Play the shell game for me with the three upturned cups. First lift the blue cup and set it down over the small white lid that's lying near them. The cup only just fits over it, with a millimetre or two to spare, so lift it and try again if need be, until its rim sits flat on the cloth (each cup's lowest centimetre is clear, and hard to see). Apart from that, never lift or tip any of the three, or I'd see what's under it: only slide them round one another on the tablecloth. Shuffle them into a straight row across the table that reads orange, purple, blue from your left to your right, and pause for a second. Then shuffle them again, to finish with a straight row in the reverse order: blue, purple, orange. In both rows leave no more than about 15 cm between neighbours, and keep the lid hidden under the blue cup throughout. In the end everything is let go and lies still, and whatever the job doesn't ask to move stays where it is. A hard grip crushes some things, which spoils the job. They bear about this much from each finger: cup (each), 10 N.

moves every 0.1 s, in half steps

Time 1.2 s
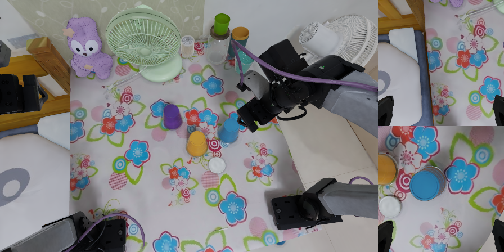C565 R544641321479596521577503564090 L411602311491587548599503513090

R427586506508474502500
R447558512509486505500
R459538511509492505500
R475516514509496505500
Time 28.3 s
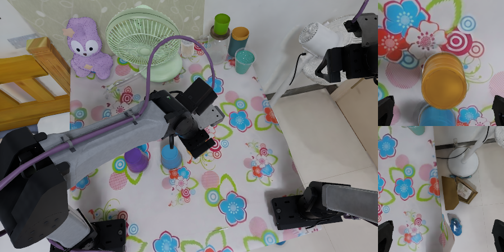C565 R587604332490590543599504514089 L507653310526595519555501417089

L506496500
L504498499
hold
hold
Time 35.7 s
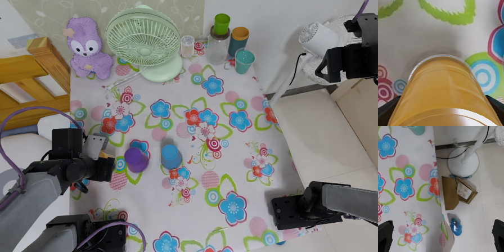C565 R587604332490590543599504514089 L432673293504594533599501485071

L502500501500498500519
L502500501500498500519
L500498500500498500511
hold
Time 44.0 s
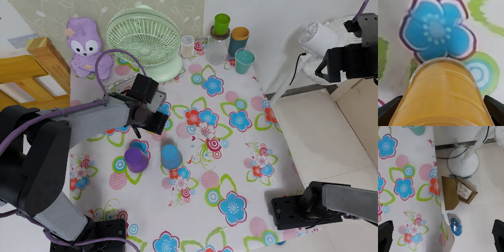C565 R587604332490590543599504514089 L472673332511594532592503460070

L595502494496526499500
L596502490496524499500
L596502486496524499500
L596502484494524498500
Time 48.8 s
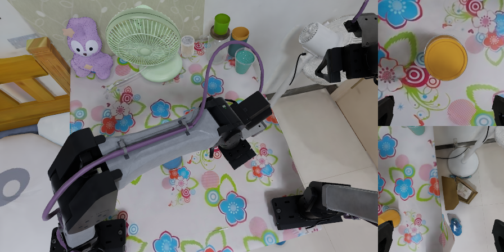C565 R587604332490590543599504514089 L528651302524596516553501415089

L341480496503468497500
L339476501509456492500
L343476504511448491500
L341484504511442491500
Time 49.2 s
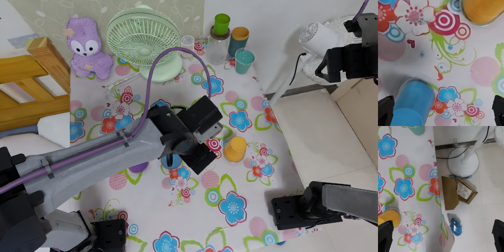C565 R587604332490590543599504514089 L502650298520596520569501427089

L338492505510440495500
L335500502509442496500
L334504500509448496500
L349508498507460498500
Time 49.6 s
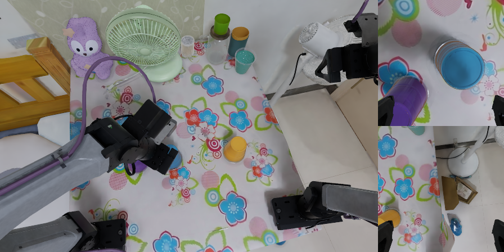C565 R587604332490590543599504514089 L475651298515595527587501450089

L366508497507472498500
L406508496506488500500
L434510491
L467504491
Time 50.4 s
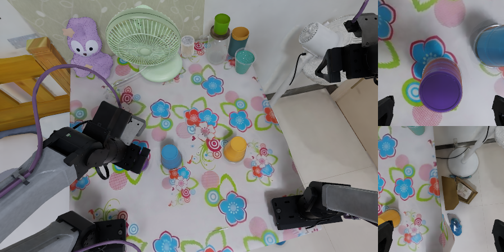C565 R587604332490590543599504514089 L459653298512595530591502458089

L491500495
L491500495
L495500496
hold
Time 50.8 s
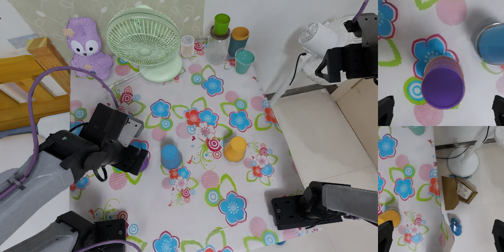C565 R587604332490590543599504514089 L458652297512594531591502458089

hold
hold
L500514500498498499495
L500526500498500499495
L499558502500500500495
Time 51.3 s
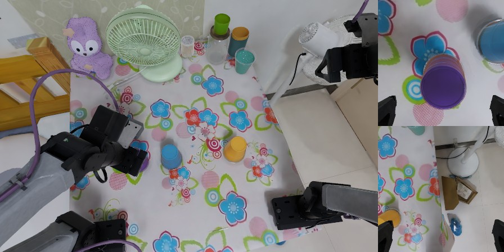C565 R587604332490590543599504514089 L458655296512595530591502458085

L503584505500500500495
L505588510502500499495
L510576517505500497500
L513546527512500495500
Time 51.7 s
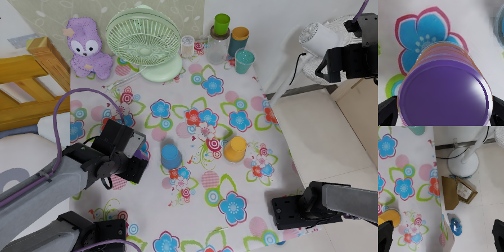C565 R587604332490590543599504514089 L457670293510596526591502458080

L514528529512500495500
L512512524510500495500
L509504519507500496500
L507502512505500497495
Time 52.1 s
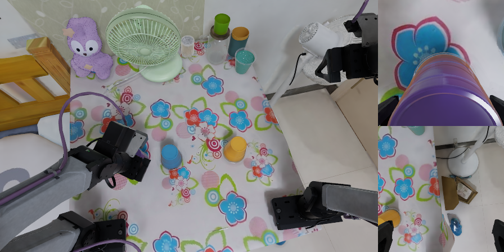C565 R587604332490590543599504514089 L458672296512595530591502458079

L504502507502500499495
L503504505500500500495
L501504502500500500495
L502504501500500500495
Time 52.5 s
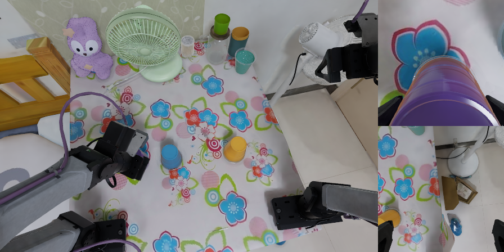C565 R587604332490590543599504514089 L458672297513594531591502458072

L502502501500500500495
L500502500500500500495
L500502500499500502495
hold
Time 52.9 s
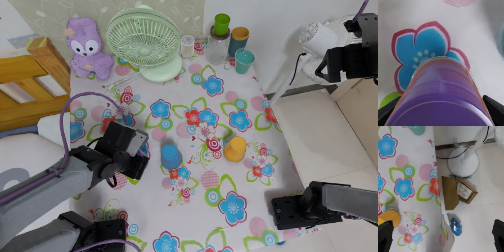C565 R587604332490590543599504514089 L458672297513594531591502458067

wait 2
L498500506
L499500512500496500500
L501500532
L503502549
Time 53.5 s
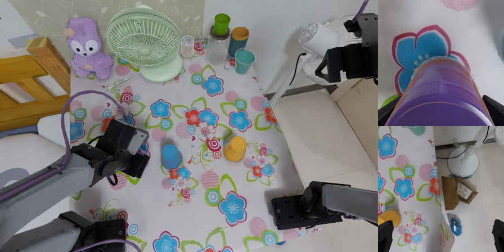C565 R587604332490590543599504514089 L459672299513594530591501459067

L508502565500502500500
L513500570502508501509
L522500569502516501500
L527500564502522501500
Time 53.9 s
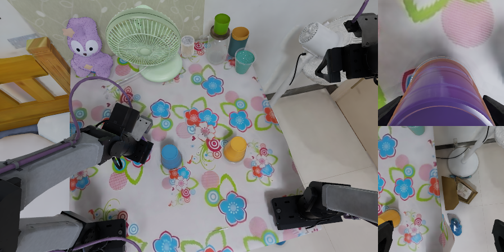C565 R587604332490590543599504514089 L460673308513595529590501457068

L534500562502530501500
L542498558502536499500
L551500554501540498500
L557500548501544498500
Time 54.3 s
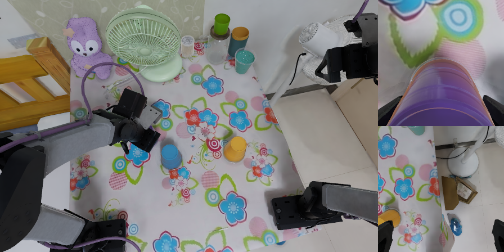C565 R587604332490590543599504514089 L467673319517595528582502443068

L565500542499550498500
L569500535499552498500
L579500523496556499500
L585500516496558499500
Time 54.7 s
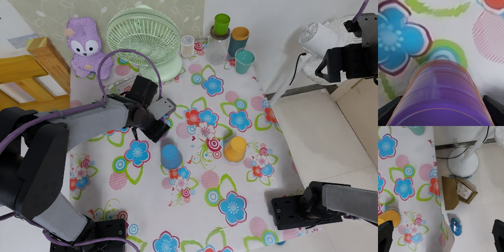C565 R587604332490590543599504514089 L474673327522594525570503428068

L588500505496558499500
L590502497494558498500
L594500484494556498500
L597500476494554500500
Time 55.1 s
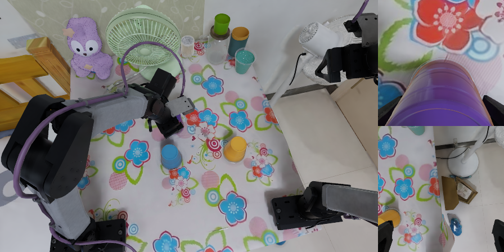C565 R587604332490590543599504514089 L488673330528594519548503412068

L596500455494548500500
L596500442492544500500
L585502423492538500500
L577502414492534500500
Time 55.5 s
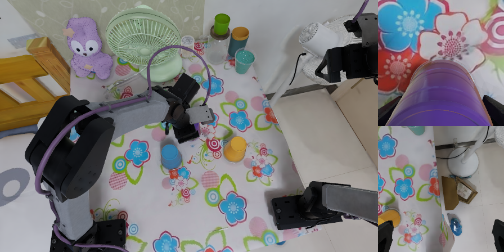C565 R587604332490590543599504514089 L504673323531594511525503403069

L559500405492532500500
L546500399492530500500
L526500401492526500500
L515498404492522500500
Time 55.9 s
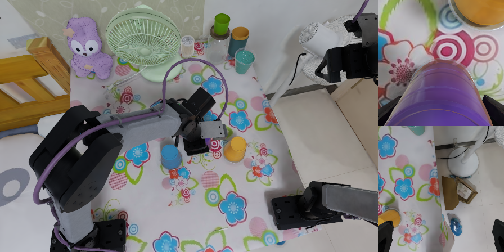C565 R587604332490590543599504514089 L512673312533594508512504401069

L508498423491518502500
L501498440491514502500
L498498458491510502500
L494498463491506502500
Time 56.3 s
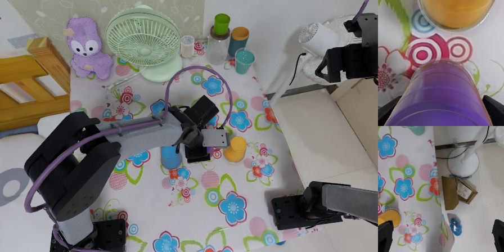C565 R587604332490590543599504514089 L514673307533594507507504400069

L495498467491506502500
L495498467491506502500
L495498467491506502500
L495498467491506502500
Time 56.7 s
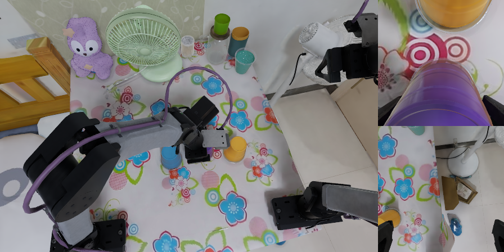C565 R587604332490590543599504514089 L514673307534594506507504400069

L496498472491504502500
L495498480493502502500
L496498486
L496498491
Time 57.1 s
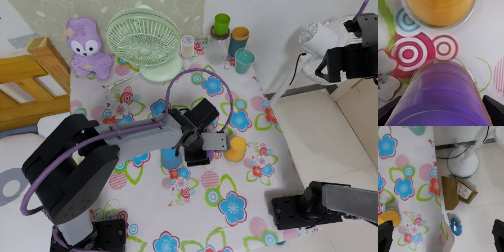C565 R587604332490590543599504514089 L513673303533594503505501400069

L497498495
hold
hold
hold
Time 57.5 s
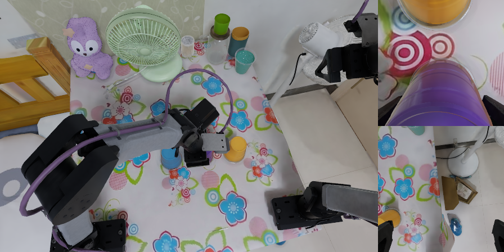C565 R587604332490590543599504514089 L513673303533594502505500400069

hold
hold
L499498502500500500521
L501498502501500498521
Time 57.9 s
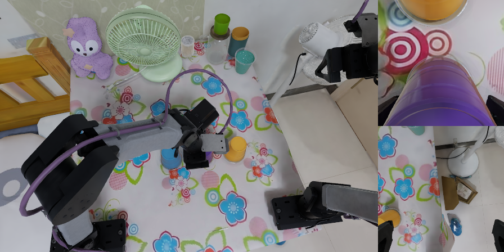C565 R587604332490590543599504514089 L512673302531595500505499400083

L503498505502500499513
L509494511506500495500
L511492512506500495500
L511494512506500495500
L509480511506500495500
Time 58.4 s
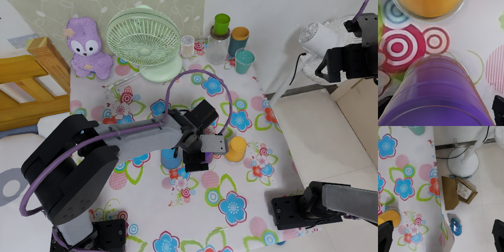C565 R587604332490590543599504514089 L512673301531595500504498400089

L507468510
L506432508
L506398508
L506376508
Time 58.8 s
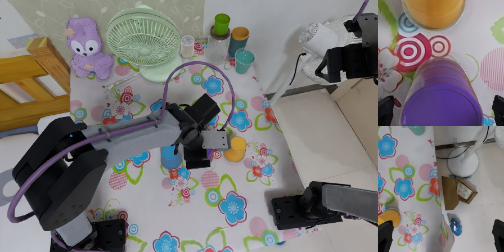C565 R587604332490590543599504514089 L513664303533594502504501400089

L499374502
L479400494
L463426489493498508500
L432446491492492506500
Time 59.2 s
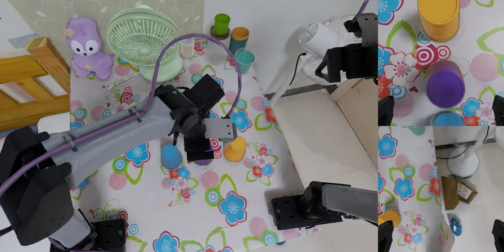C565 R587604332490590543599504514089 L514649303535593504504502400089

L413452498495486503500
L382448505497470495500
L365448505498462491500
L372456503498464491500
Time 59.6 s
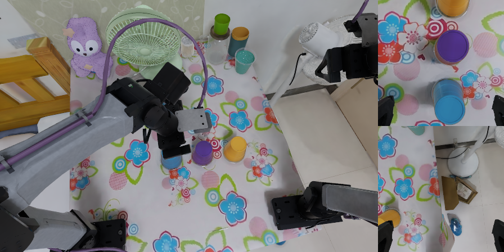C565 R587604332490590543599504514089 L498640304537593508517502401089

L388464505498470491500
L423480501495482494500
L445494497492492498500
L473502492494500500500
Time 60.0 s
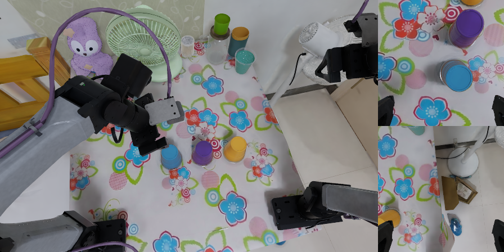C565 R587604332490590543599504514089 L483634306539591515532502405089

L486506492494502500500
L492506493
L493504494
L493504496
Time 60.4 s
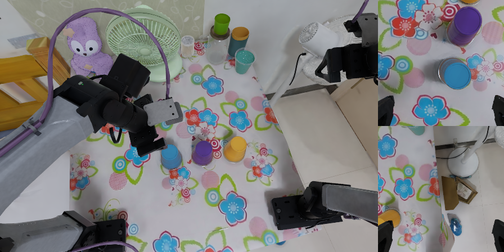C565 R587604332490590543599504514089 L482634305539591514531501405089

L493504496
L492502498
L496502499
hold
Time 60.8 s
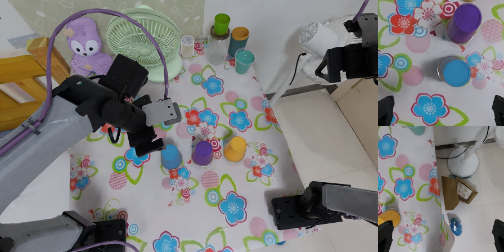C565 R587604332490590543599504514089 L481635305539591513531500405089

hold
hold
hold
hold
